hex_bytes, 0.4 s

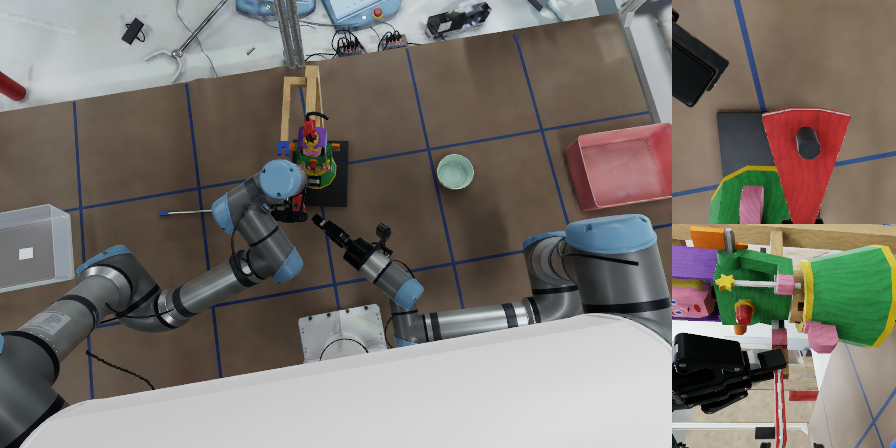R -53 1072 206, -76 10 64, 8 100 -6, 31. L -109 1063 312, 2 96 26, -100 0 5, 16. Camera 1347, -1 98 18, 100 1 0

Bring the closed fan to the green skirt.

800800800800800800A537DA807810800800800FFA
